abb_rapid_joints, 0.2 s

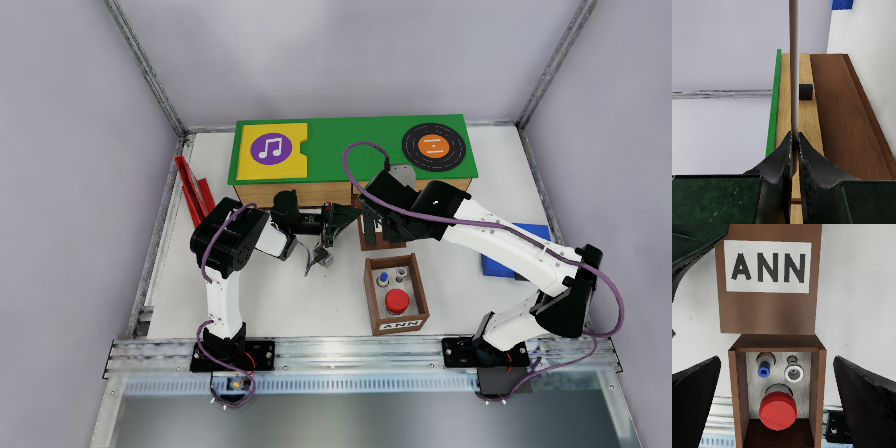R joints 56 84 86 -67 27 44, 223 -81 219, 56 5 -82, 10 -100 1, 91. L joints -24 116 41 71 70 94, 323 -6 126, -8 -100 -1, 1 1 -100, 4. Camera -178 35 956, 50 1 -87, -1 -100 -2
T_ROB_R: MoveAbsJ [55.9,83.7,85.6,-67.4,27.3,44.1], vmax, fine, tool0;
T_ROB_R: g_MoveTo 91.2;
T_ROB_L: MoveAbsJ [-24.5,115.6,41.3,71.4,69.9,93.9], vmax, fine, tool0;
T_ROB_L: g_MoveTo 4.5;

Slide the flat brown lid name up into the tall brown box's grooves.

T_ROB_R: MoveAbsJ [55.9,83.8,85.6,-67.4,27.3,44.1], vmax, fine, tool0;
T_ROB_R: g_MoveTo 91.5;
T_ROB_L: MoveAbsJ [-25.5,115.3,41.2,71.2,69.5,93.5], vmax, fine, tool0;
T_ROB_L: g_MoveTo 0.0;
